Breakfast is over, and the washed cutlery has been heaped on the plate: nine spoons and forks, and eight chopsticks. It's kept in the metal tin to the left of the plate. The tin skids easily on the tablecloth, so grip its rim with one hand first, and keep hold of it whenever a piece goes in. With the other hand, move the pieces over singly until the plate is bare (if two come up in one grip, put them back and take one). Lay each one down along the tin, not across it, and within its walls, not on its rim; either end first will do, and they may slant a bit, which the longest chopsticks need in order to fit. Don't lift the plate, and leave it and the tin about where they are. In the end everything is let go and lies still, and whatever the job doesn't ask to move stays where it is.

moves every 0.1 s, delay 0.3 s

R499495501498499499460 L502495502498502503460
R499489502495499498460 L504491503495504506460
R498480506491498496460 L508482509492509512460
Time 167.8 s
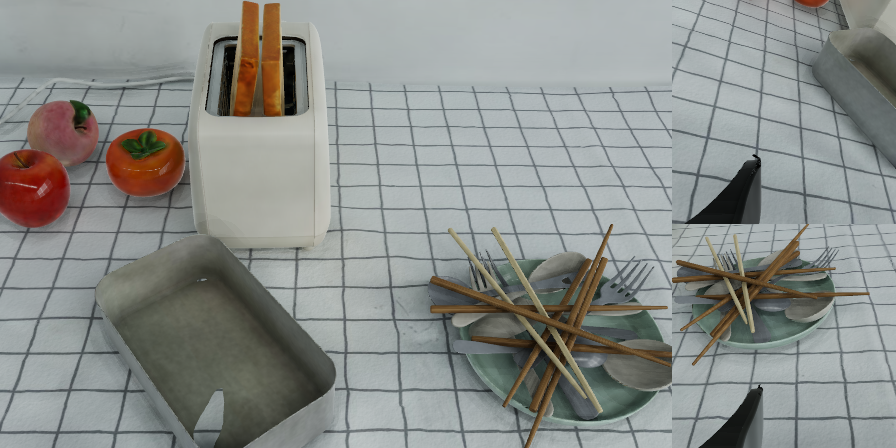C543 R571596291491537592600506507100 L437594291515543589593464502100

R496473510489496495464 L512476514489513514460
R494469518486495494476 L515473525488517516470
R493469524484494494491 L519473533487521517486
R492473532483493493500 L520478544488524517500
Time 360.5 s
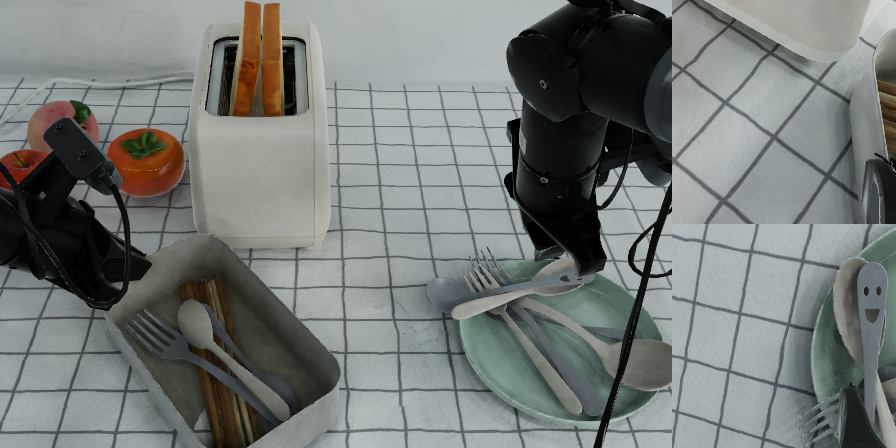C543 R543606360521595524525519405024 L455617358552575541562499422002

R503505497497501499500
R503505497497501499500
R503505497497501499500
R503505497
R501504498
R500502499
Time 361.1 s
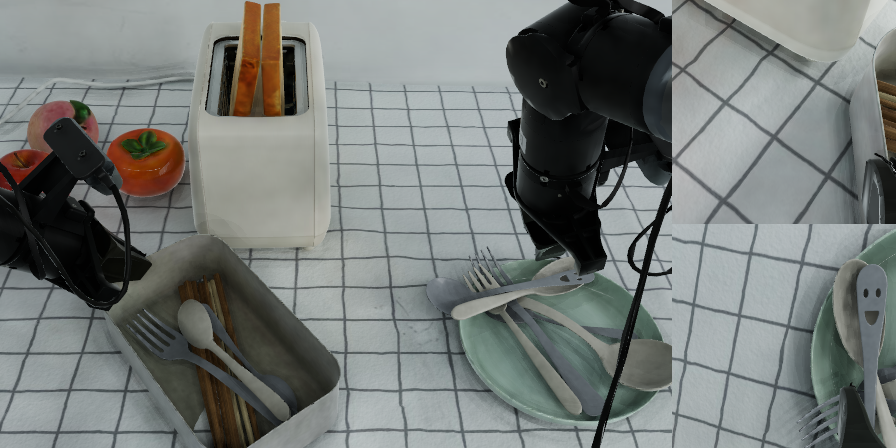C543 R544606360522595523525518405024 L455617358552575541562499422002

hold
hold
hold
R500511501
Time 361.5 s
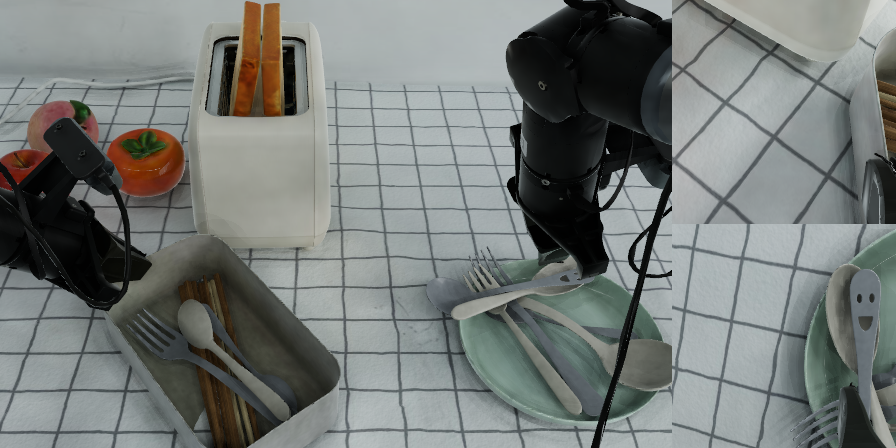C543 R545607359522595522524516404024 L455617358552575541562499422002

R500519502
R500522503
R500522503
R500519504
R500516504
R500512504
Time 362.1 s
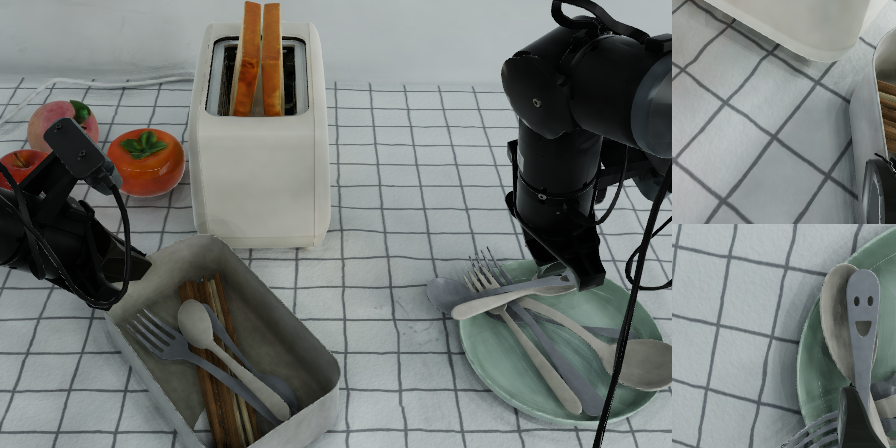C543 R545613359523595520525514404024 L455617358552575541562499422002

R501511503
R501510503
R502511503
R502511503
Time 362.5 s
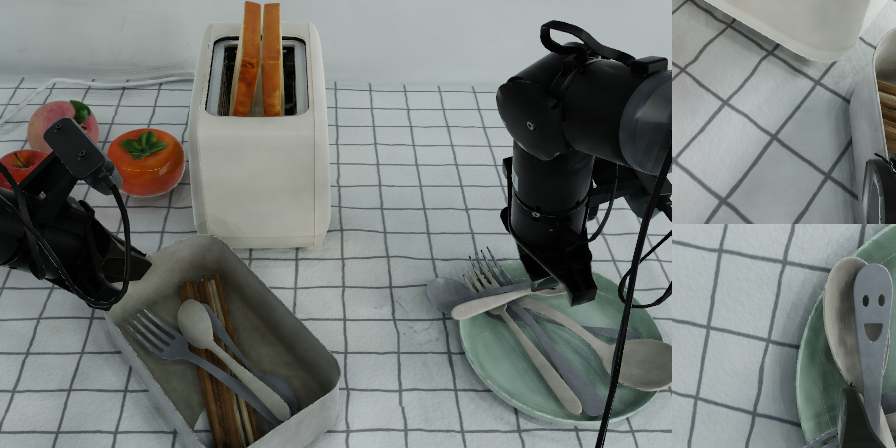C543 R545616360522596520525514404024 L455617358552575541562499422002

R502509503
R501506502
R501503502
R501502502
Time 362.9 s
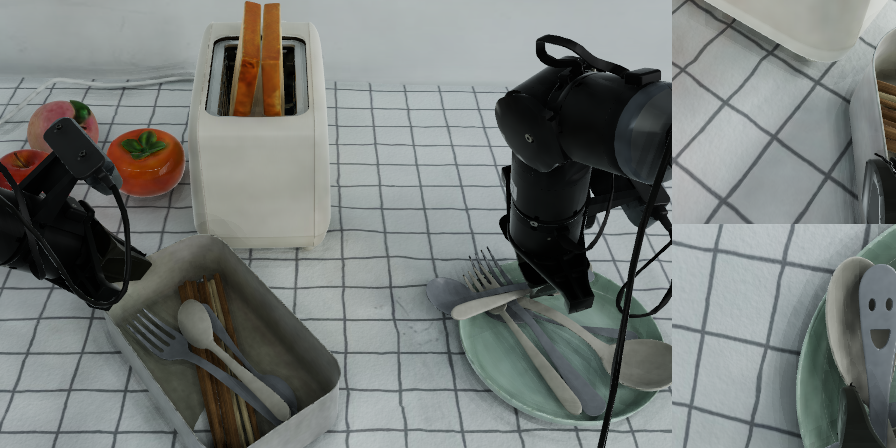C543 R545619360522596520524514404024 L455617358552575541562499422002

R500502502
R500502502
R500502502
hold
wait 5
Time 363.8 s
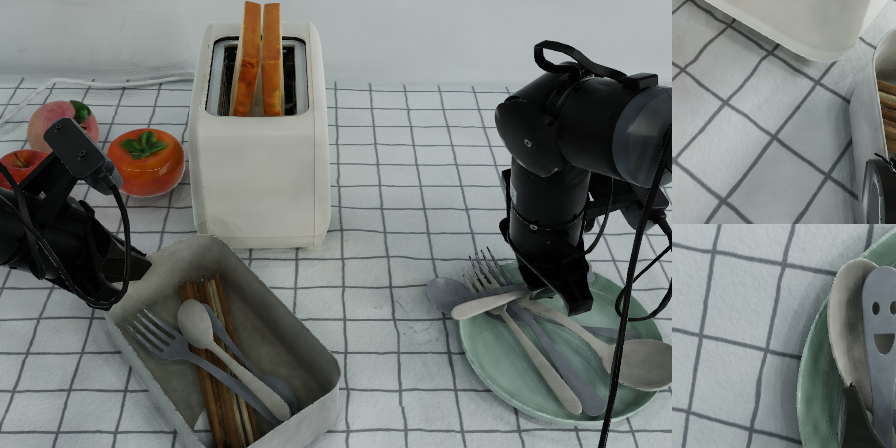C543 R545620360522595520524515404024 L455617358552575541562499422002

hold
hold
hold
R500500499500500499476
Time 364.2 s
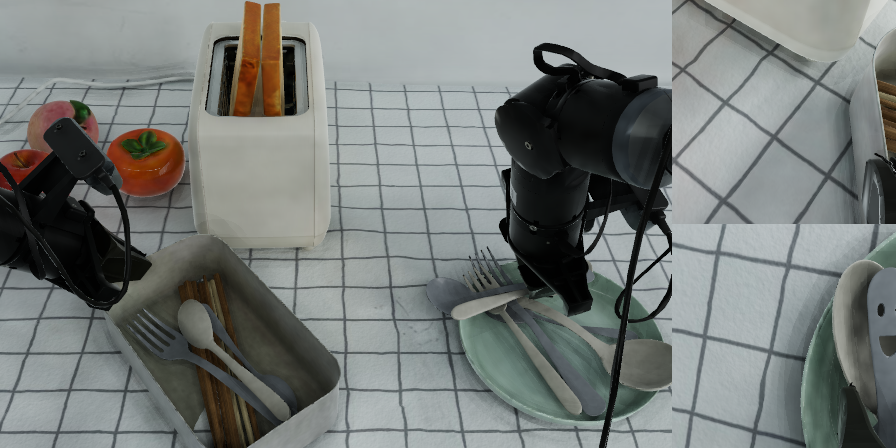C543 R545620361522595521524515404024 L455617358552575541562499422002

R500500499500500499476
R500500500500500500490
R500500500500500500490
R500500499500500500490
hold
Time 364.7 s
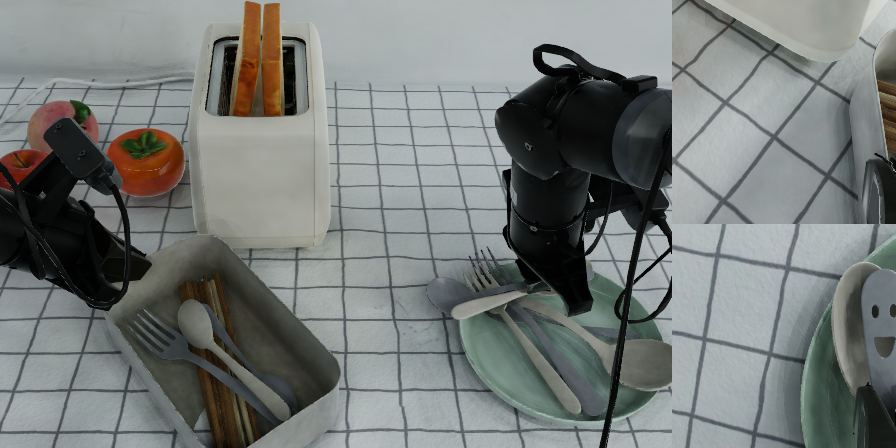C543 R546620361523595521524515404010 L455617358552575541562499422002

R495495502
R491490504
R488485506
R487481506
R490471501503500501490
R494462497505499502490
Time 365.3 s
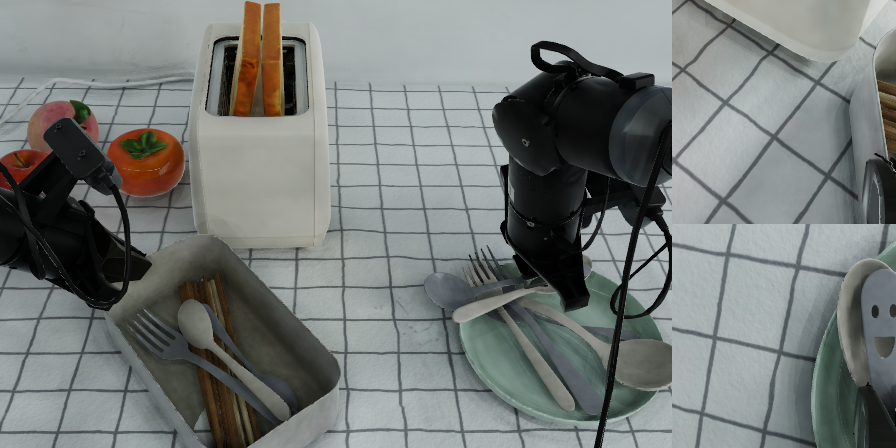C543 R545619363523595522524517404010 L455617358552575541562499422002

R497463493505487500490
R499465490505475497490
R499475489504463494490
R497481492504455492490
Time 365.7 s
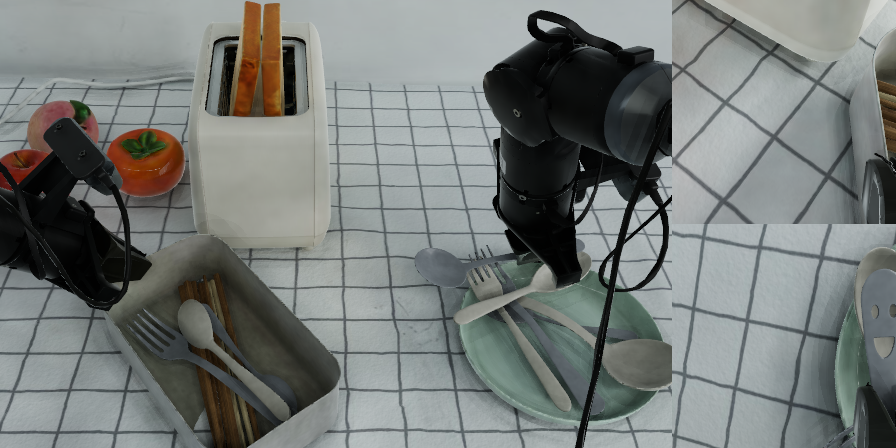C543 R543610363522594526525520405010 L455617358552575541562499422002

R497484493504452491490
R498485493503451491490
R498485492503451492490
R499486491503451492490
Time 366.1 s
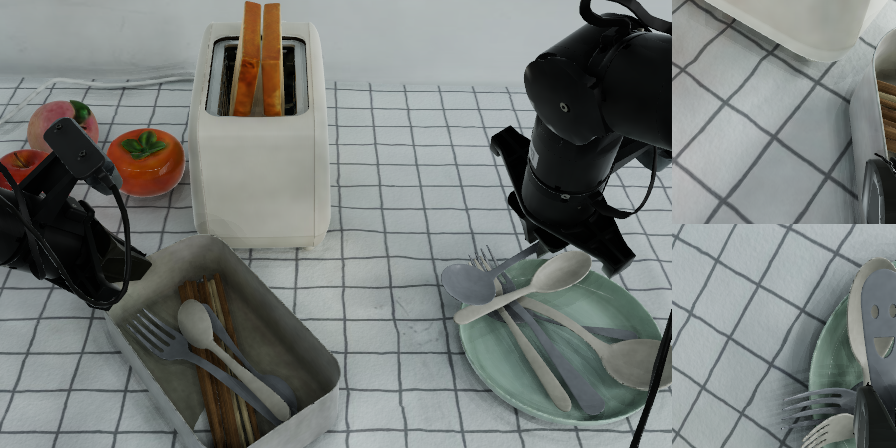C543 R543605359515592535565517426010 L455617358552575541562499422002

R499486490503451492490
R499486490504451493490
R499485490504451493490
R499485490504452493490
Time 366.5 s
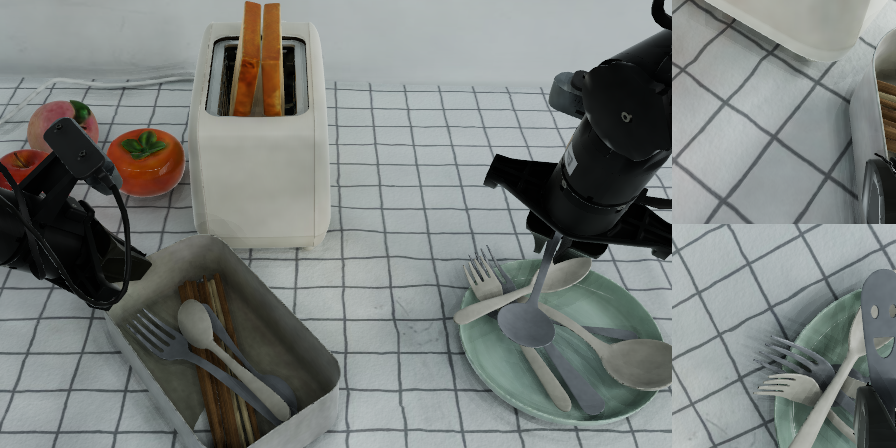C543 R544603355502592540595510471010 L455617358552575541562499422002

R498485489504452492490
R498486488503451492490
R499489491502467495490
R498491494501482498490
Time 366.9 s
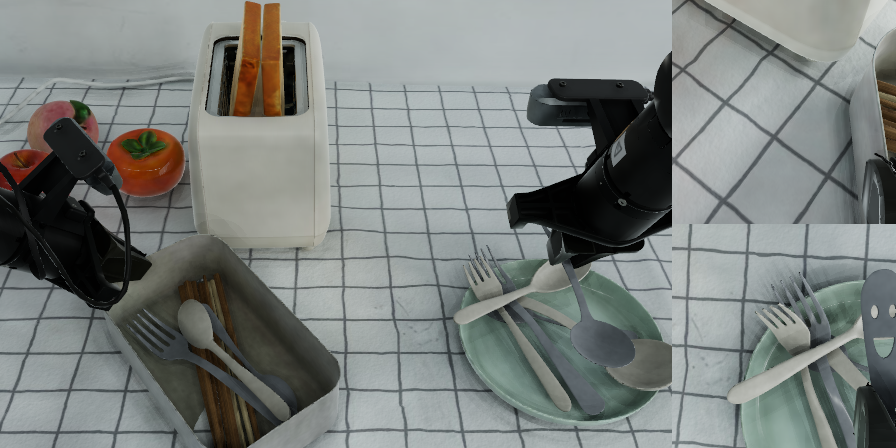C543 R544601352488591539597502525010 L455617358552575541562499422002

R497491498501494501490
R497490500
R498490500
R498490501
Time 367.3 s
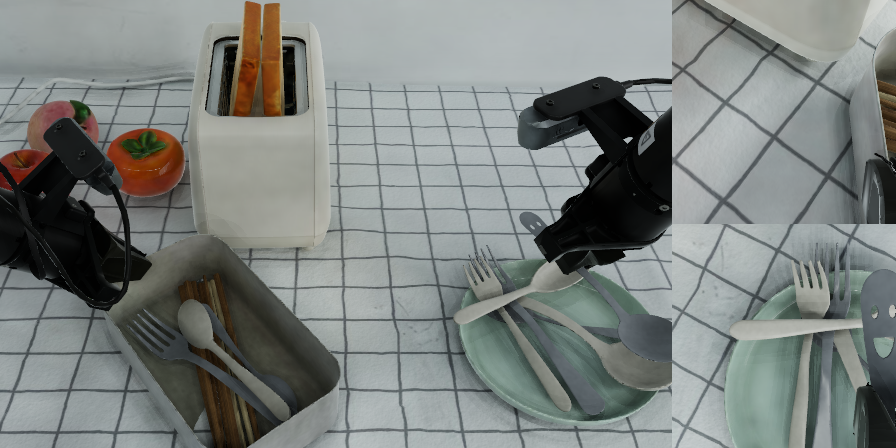C543 R545600349482592534586498551010 L455617358552575541562499422002

R498490501
R498490501
R497490501
R497490501
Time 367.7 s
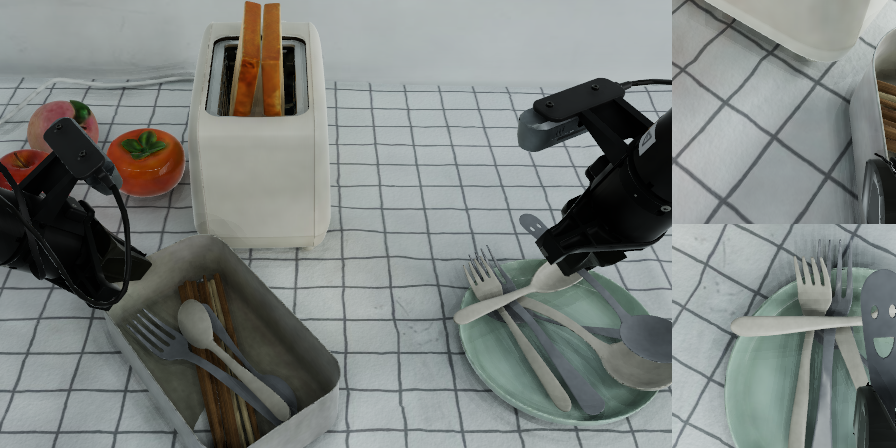C543 R545600349482592534585498552010 L455617358552575541562499422002

R498490501
R497490501
R497490501
R497490501
R498490501
R497490501
R498491501
R498493501
R499493501
R498493501
R498493501
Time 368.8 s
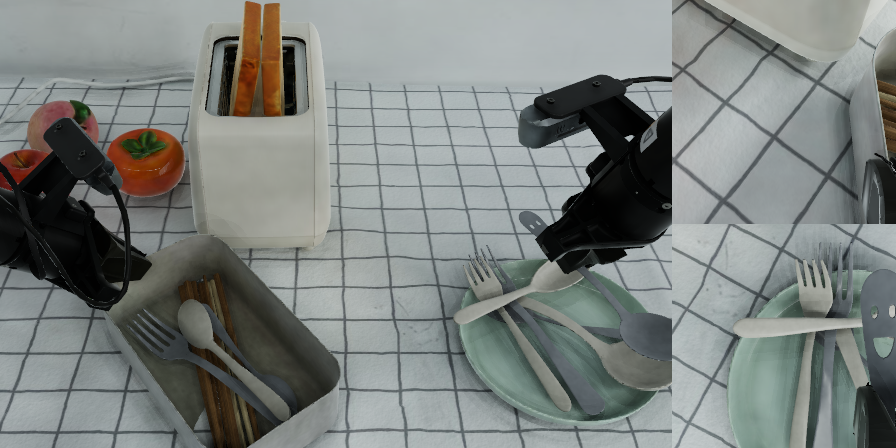C543 R544600349481592534585498552010 L455617358552575541562499422002

R499493501
R498493501
R498493501
R499493501
R485493500502500502490
R471493499502499503491
R447493497503499505490
R428493496504498506491
R417495496504498506491
R413497496503498506491
R412498496503499506491
R412498496503499506491
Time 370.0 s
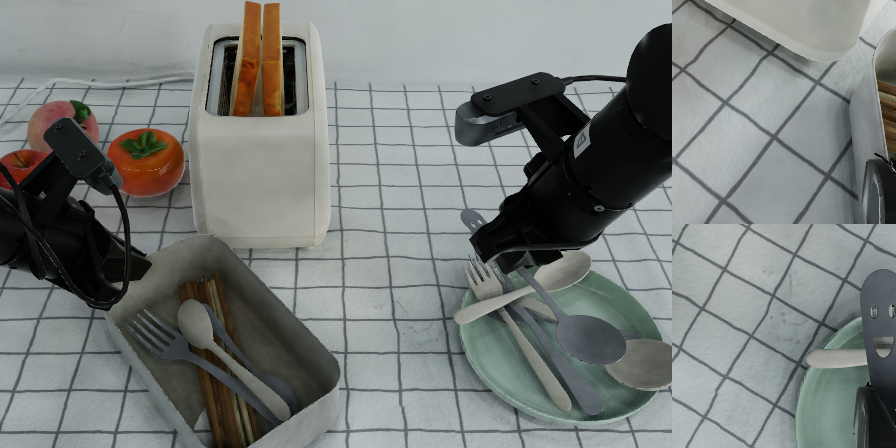C543 R525598347476591535584501554010 L455617358552575541562499422002

R412499495503499506491
R412500494503499506491
R421503493502499505491
R429506492501498504491
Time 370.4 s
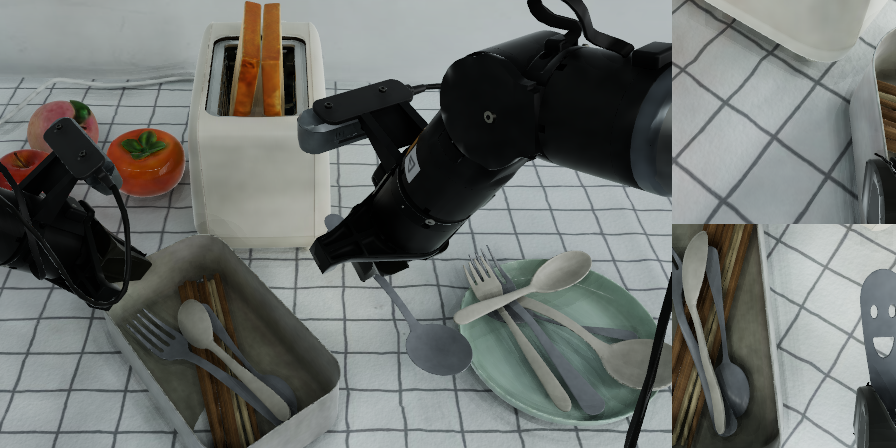C543 R496599345470588537583504556010 L455617358552575541562499422002

R452516495
R471525497
R487533499
R492534502
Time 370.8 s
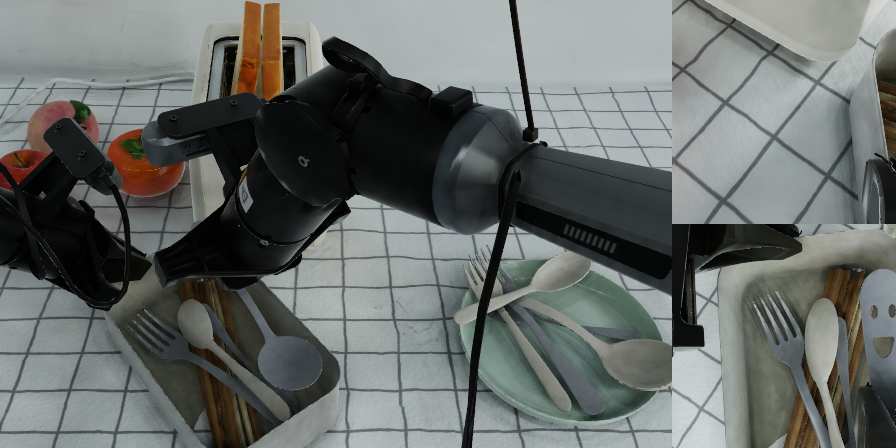C543 R472602343465586538581508558010 L455617358552575541562499422002

R495533503
R496532503
R496520502
R497509502
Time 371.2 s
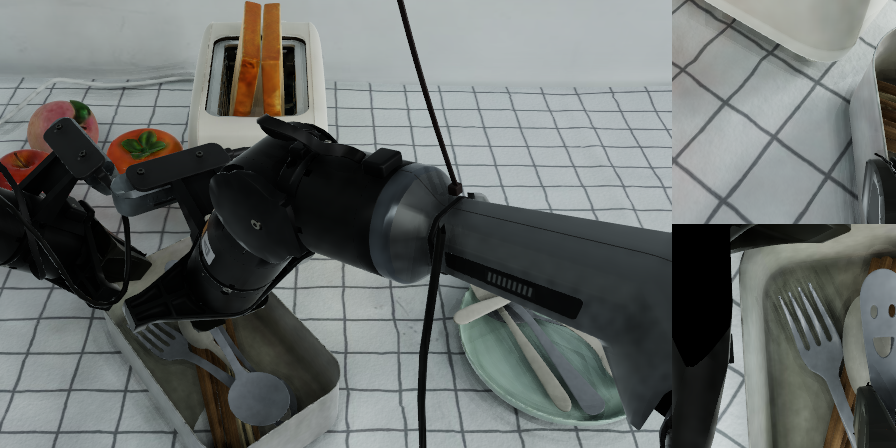C543 R469613342467587537581507558010 L455617358552575541562499422002

R497501502
R498502501
R498502501
R498502501
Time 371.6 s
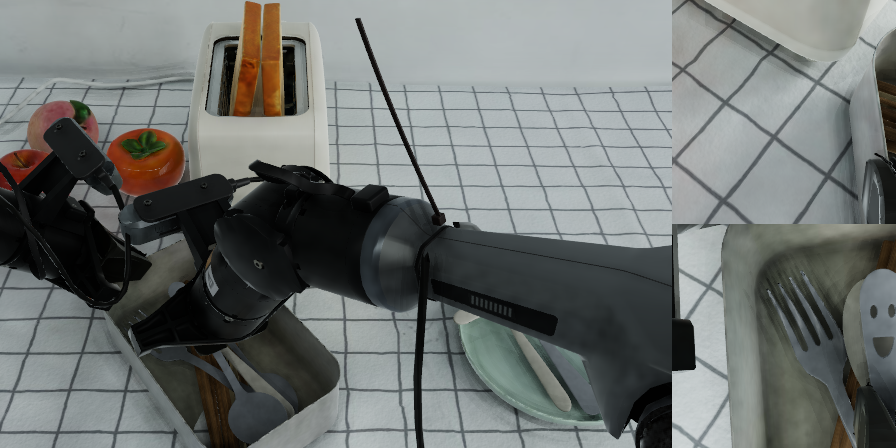C543 R469618342466586537582508557010 L455617358552575541562499422002

R499502501501500501514
R499502501501500501509
R498502501501500501506
R498500501
R498500501
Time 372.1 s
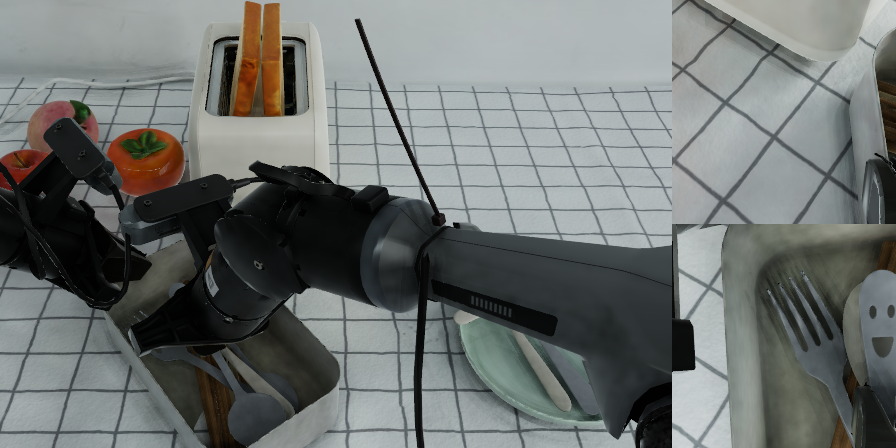C543 R469618342466586537582508557020 L455617358552575541562499422002

R498500501
R498500501
R498500501
R498500501
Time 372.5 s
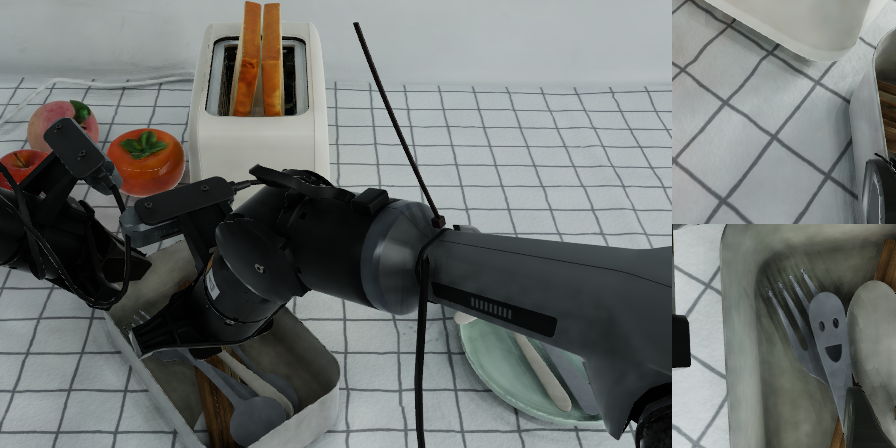C543 R469618342466586538582508557019 L455617358552575541562499422002

R498500501
hold
hold
hold
hold
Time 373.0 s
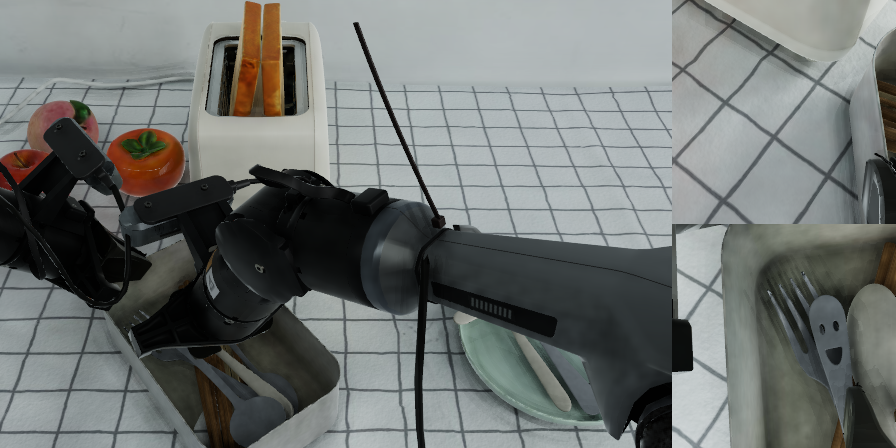C543 R469618343465586538582508557019 L455617358552575541562499422002

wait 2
R500487500
R501474500
R508459500499503500513
R515448500499507501513
R528456502496519503507
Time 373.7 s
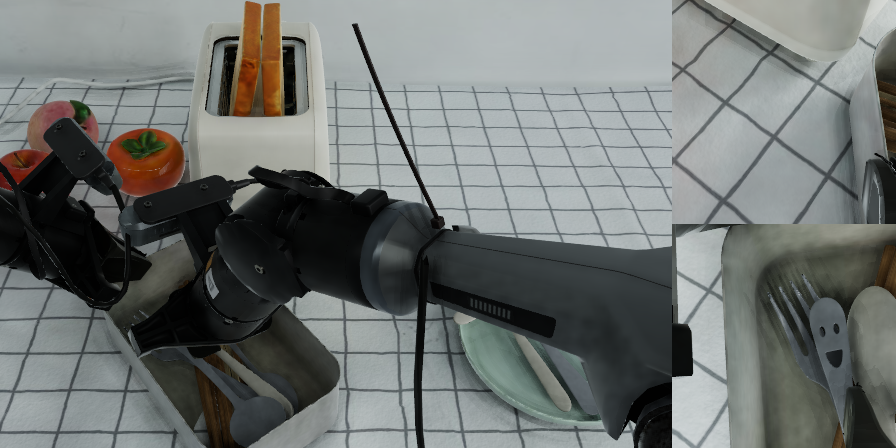C543 R469617343466586538582507557019 L455617358552575541562499422002

R540471505494530504500
R552487507492538504500
R560498508491541503500
R566501508491541504500
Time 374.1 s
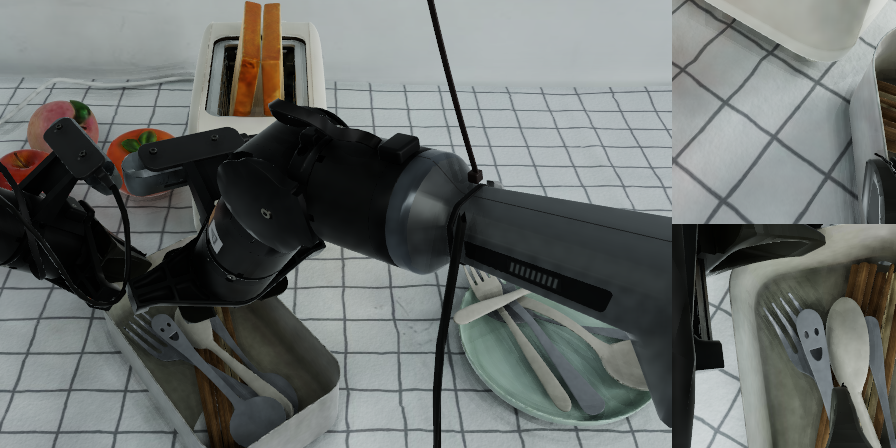C543 R474604343469586541589511544031 L455617358552575541562499422002

R570500508491541504500
R567499508492541504500
R561499507492541504500
R555500505492541504500
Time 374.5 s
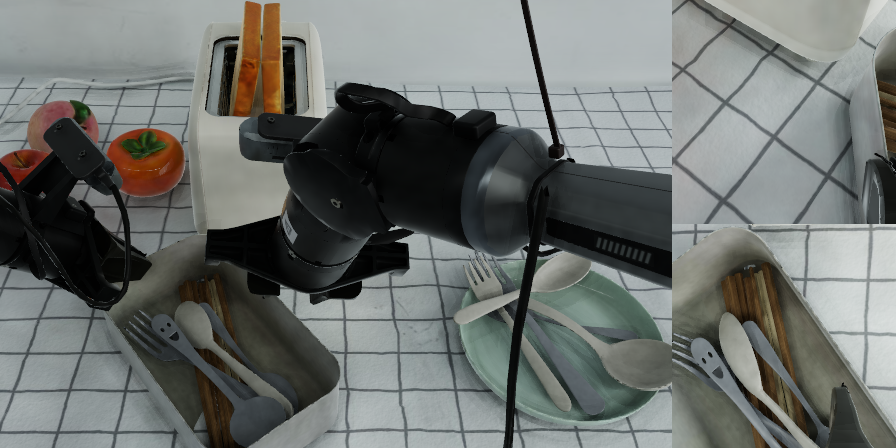C543 R493605345485589543599517499031 L455617358552575541562499422002

R553501503491541504500
R554501503491542504500
R555501502491542503500
R550501501492537503500
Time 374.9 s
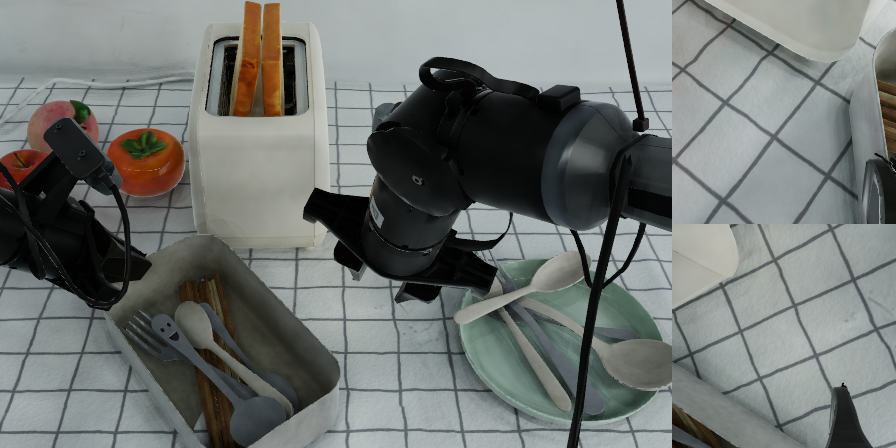C543 R511606348500592539587519454031 L455617358552575541562499422002

R545500501493532503500
R528498499495520502500
R514497498497510501500
R505496497498504501500
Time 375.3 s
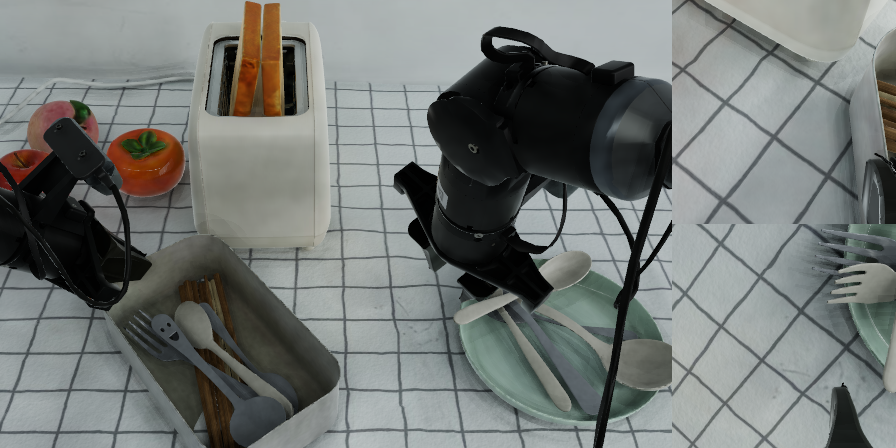C543 R527608350511595530560517422031 L455617358552575541562499422002

R501495497
R500495497
R500495497
R501495497
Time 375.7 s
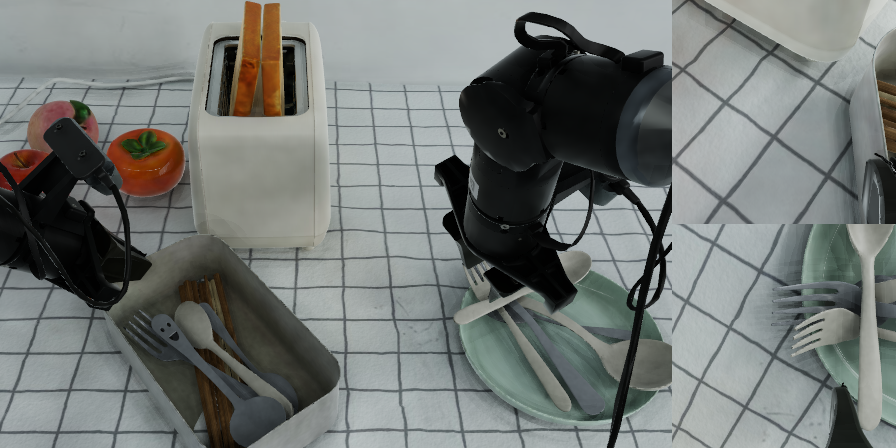C543 R530608351513595527553516417031 L455617358552575541562499422002

R501496497
R501496497
R501496497
R500496497
R500496497
R501496497
R501496498
R501496498
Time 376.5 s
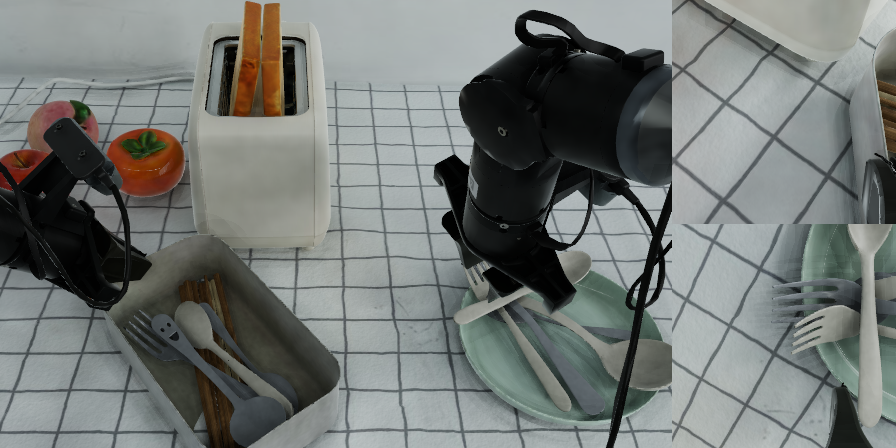C543 R530608351512596527553516417031 L455617358552575541562499422002

R501496498
R500496498
R500496498
R500497498
R500497499
R500497499
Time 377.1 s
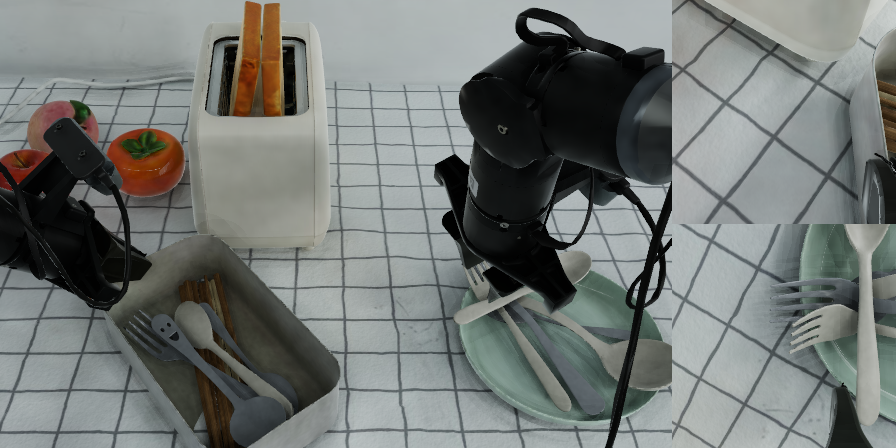C543 R530608350513596526552516416031 L455617358552575541562499422002

R500497499
R500497499
R500497498
R501498499
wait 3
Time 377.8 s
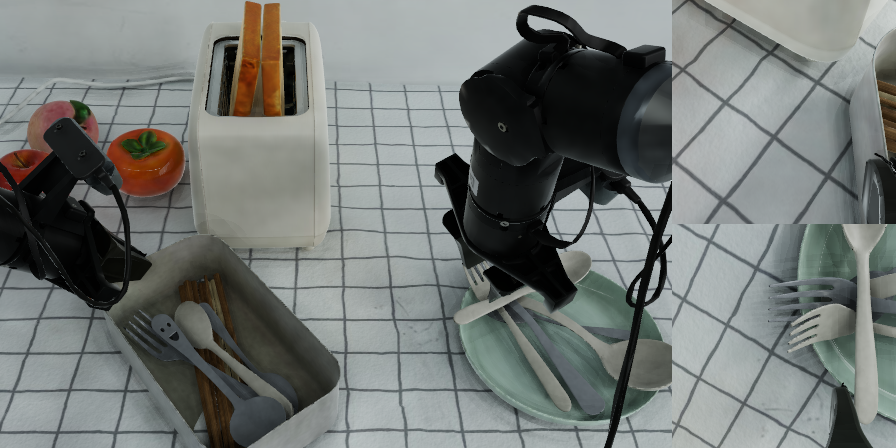C543 R530607350513596526552516416031 L455617358552575541562499422002

R500509500
R500517501
R500521501
R500523503
R501523504501500499500
R502521504
R502518504
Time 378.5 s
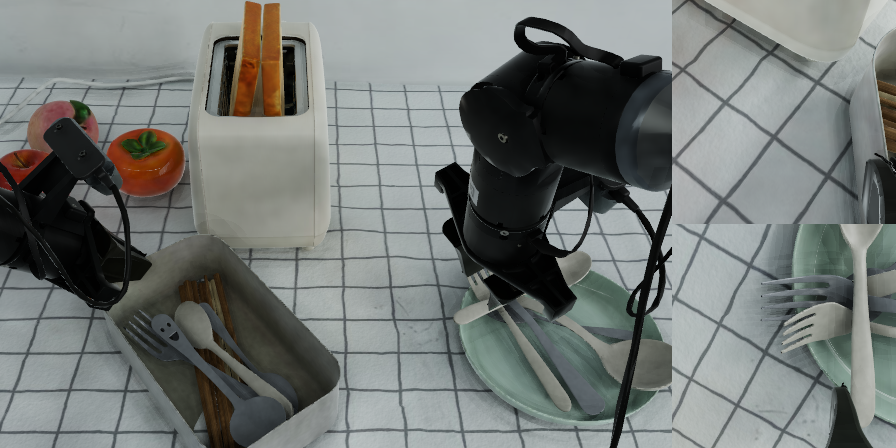C543 R530611350512596525552515416031 L455617358552575541562499422002

R501516503
R502516503
R502516503
R502516504
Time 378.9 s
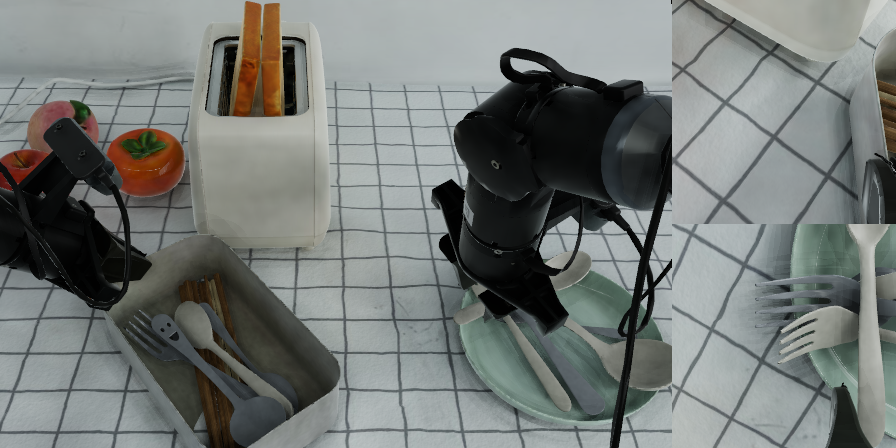C543 R530615350513596526552516416031 L455617358552575541562499422002

R502514503
R503511502
R503509502
R503507502
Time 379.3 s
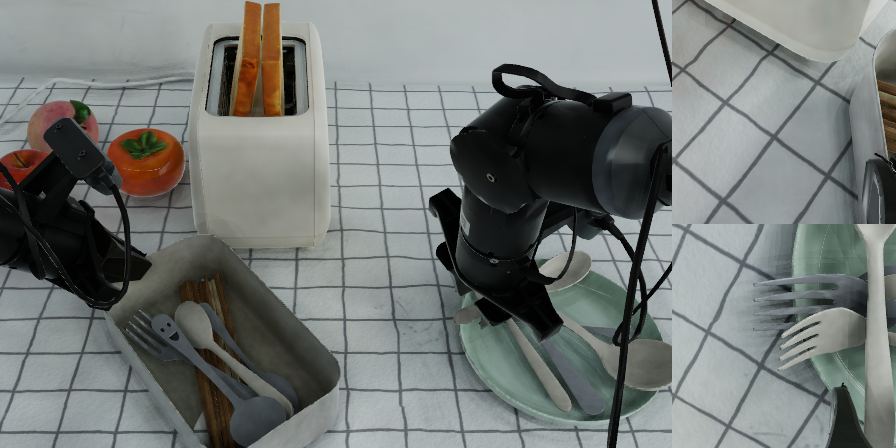C543 R530618351513596526552516416031 L455617358552575541562499422002

R502507502
R502507502
R502507502
R502507502
R502507502
R502506501
R502503500
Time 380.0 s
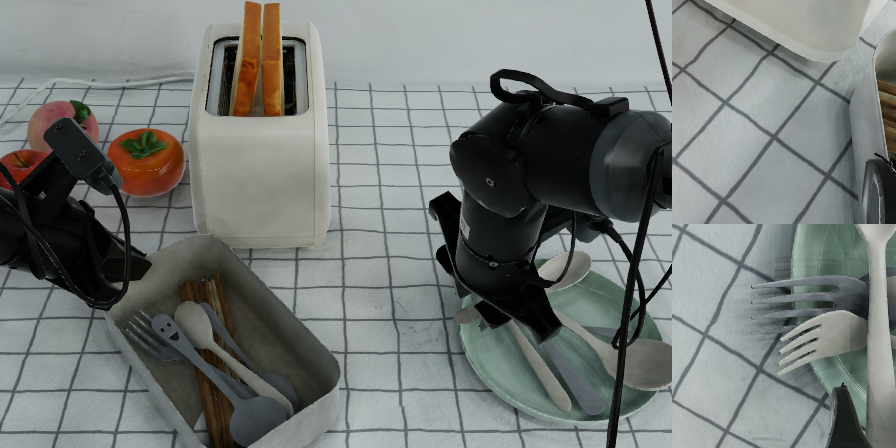C543 R530618351513596526552516416031 L455617358552575541562499422002

R501502500
hold
hold
R500501500500500500469
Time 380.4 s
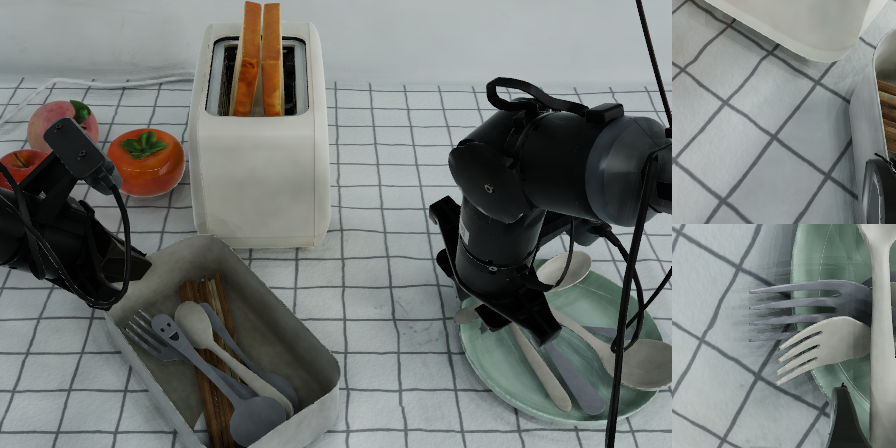C543 R531619351513596526553516416031 L455617358552575541562499422002

R500501500500500500469
R500500500500500500483
R501500500500500500488
R501500500500500500488
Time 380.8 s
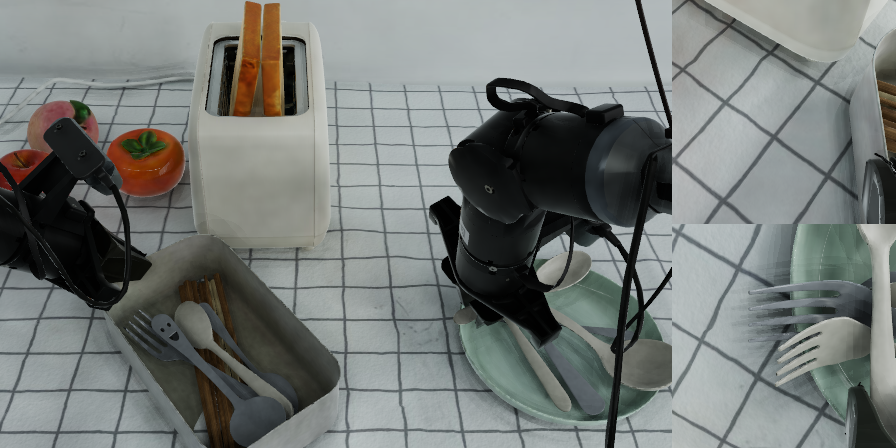C543 R531620351513596526553516416012 L455617358552575541562499422002

R500500499500500500488
R501491500
R502481500
R502464499
R502449498
R502451494501490498490
R503460490501479497490
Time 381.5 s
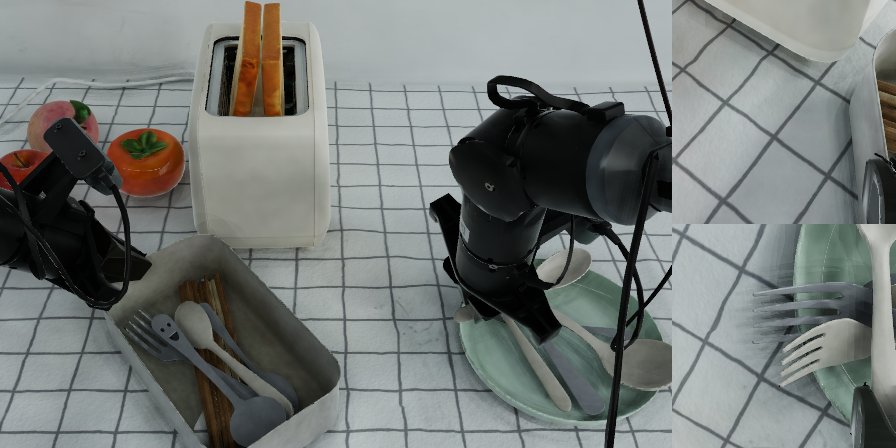C543 R531617352514595526552516416012 L455617358552575541562499422002

R502474489502466494490
R502483489503458493490
R500488491504453493490
R499488494505451493490
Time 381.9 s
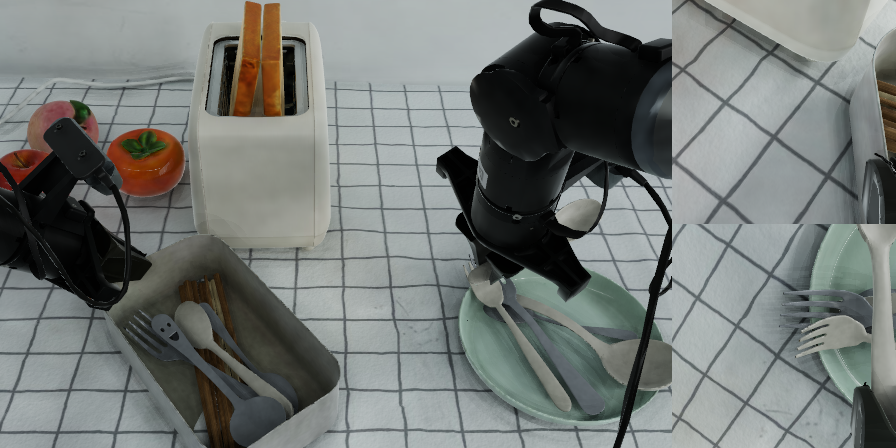C543 R532604350512595530567515427012 L455617358552575541562499422002

R498488494506451493490
R498488493506451493490
R499488492506451494490
R499488491506451494490
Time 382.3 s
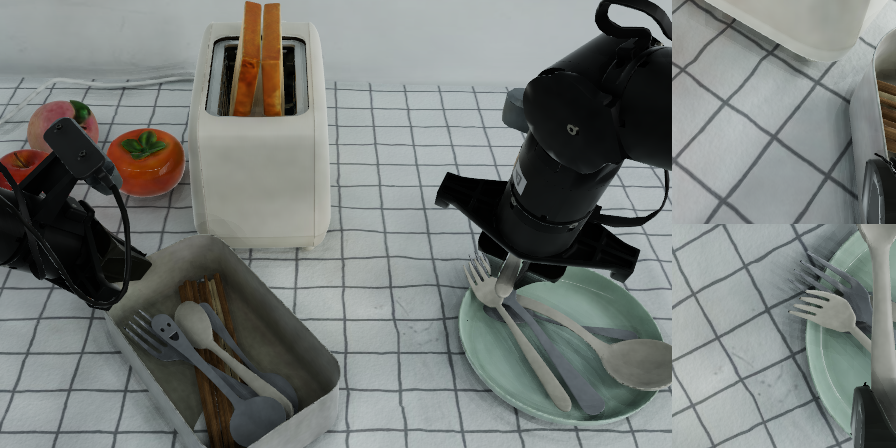C543 R533602347502593535595509471012 L455617358552575541562499422002

R499487491506452494490
R498488491506452494490
R497489494505467496490
R497491497504482499490
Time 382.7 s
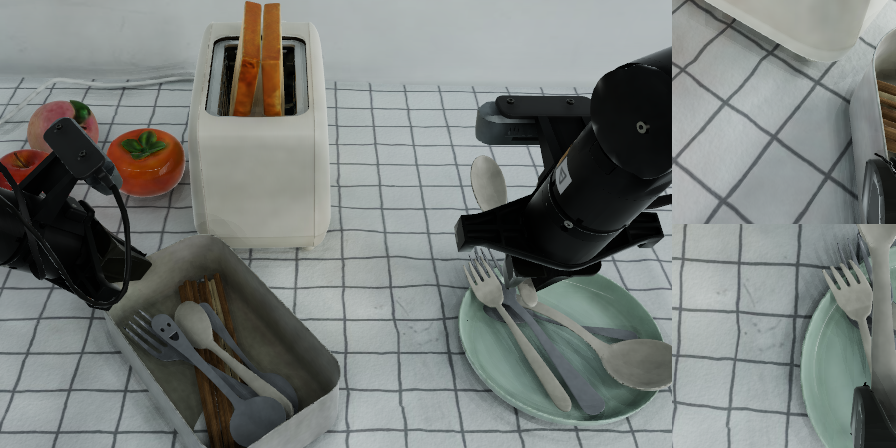C543 R534601344489593536597502525012 L455617358552575541562499422002

R496493498502494501490
R497494499
R497493499
R498493499
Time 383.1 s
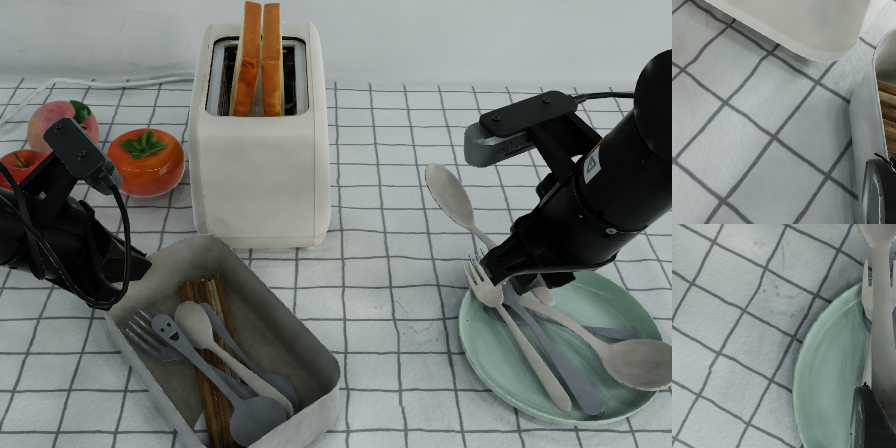C543 R534600343482592535586497551012 L455617358552575541562499422002

R497493499
R497493500
R497493500
R497493500
R497493500
R497493500
R498494500
R498496500
R499497500
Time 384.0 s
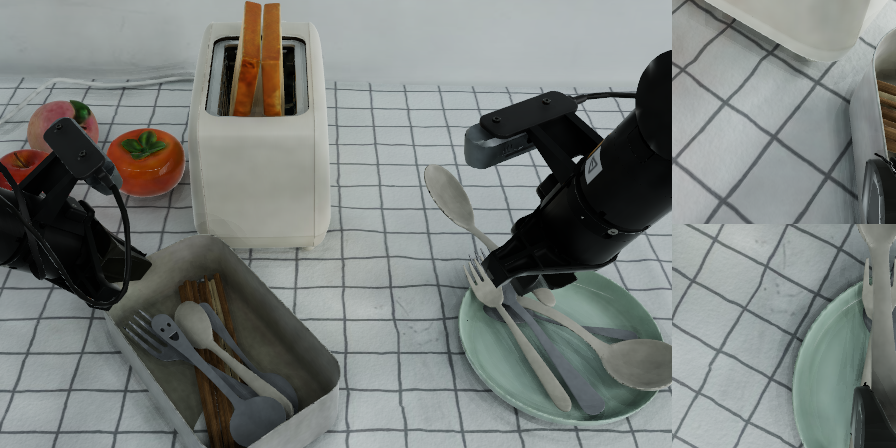C543 R534599343482592535586498551012 L455617358552575541562499422002

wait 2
R487499496500499500490
R475500493499498499490
R454501486498497497490
R439504481497496496490
R430509476496495494490
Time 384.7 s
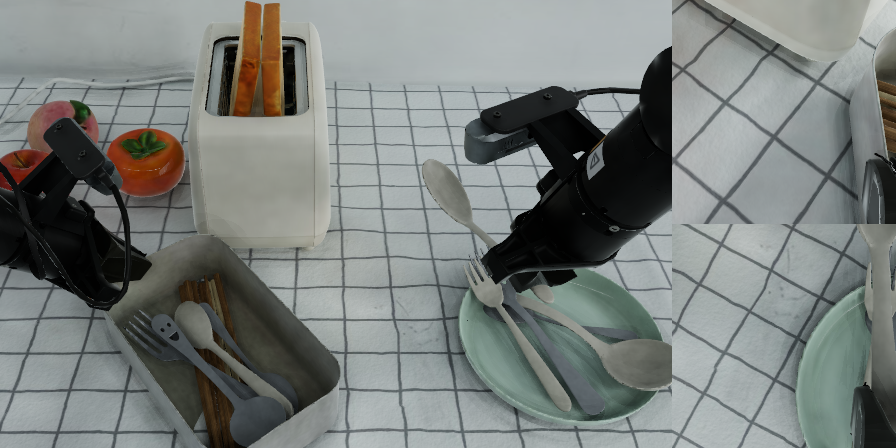C543 R531598342480591535585498552012 L455617358552575541562499422002

R427511474496496493490
R426512473496496493490
R426512473496497493490
R431514475496497493490
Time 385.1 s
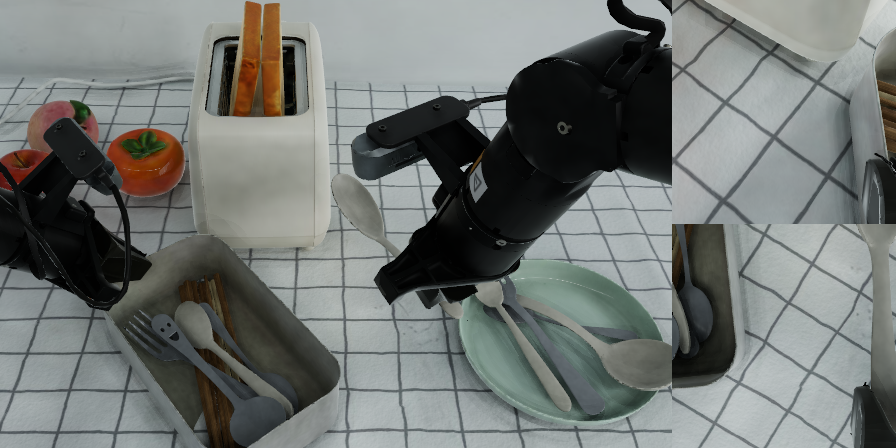C543 R509598336482593532582496557012 L455617358552575541562499422002

R435515477497497493490
R454522482498498494490
R470529488498499495490
R487535494499500496490
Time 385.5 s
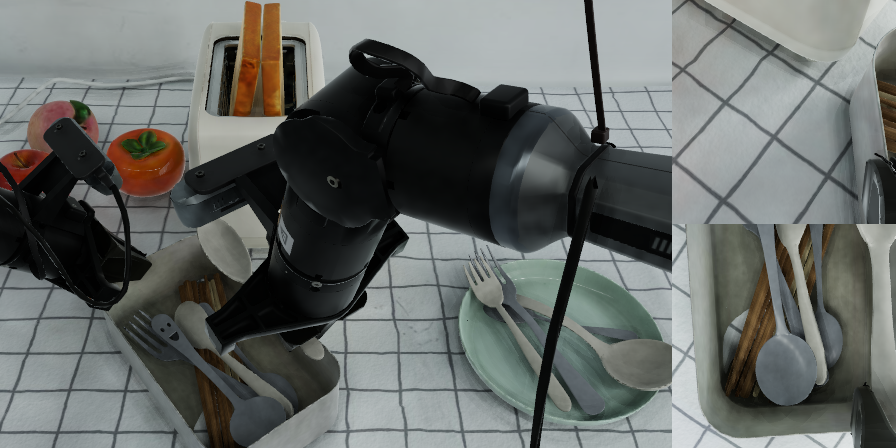C543 R484601328485595528578494562012 L455617358552575541562499422002

R496538499500501497490
R498537501
R498536502
R499526502
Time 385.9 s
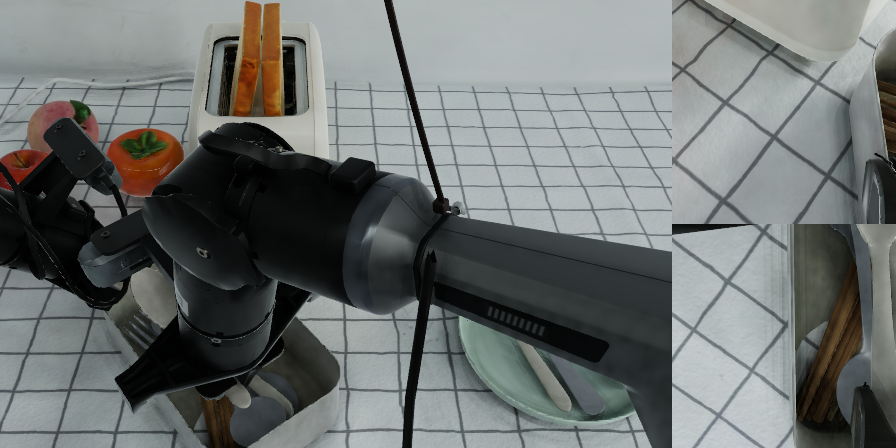C543 R477611324488596526577492563012 L455617358552575541562499422002

R499515501
R500508501
R500505501
R500505500
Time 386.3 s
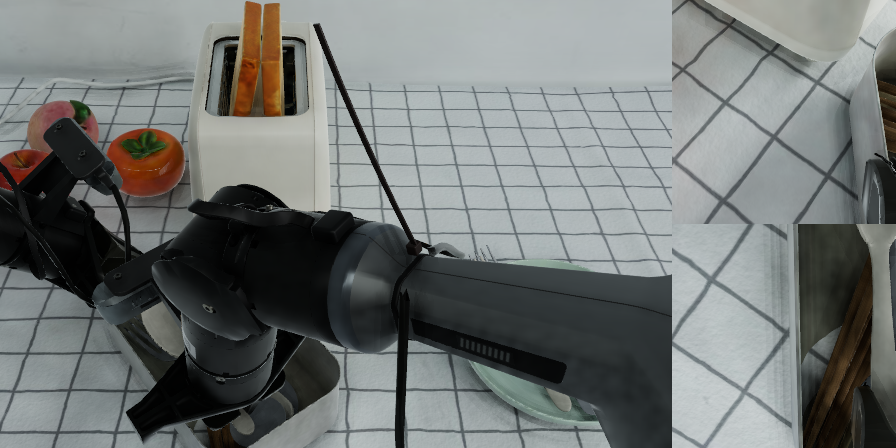C543 R476618324489596526578492563012 L455617358552575541562499422002

R501505500
R501505500500500499514
R501505500500500499512
R501505501500500499509
R500505500
R500505500
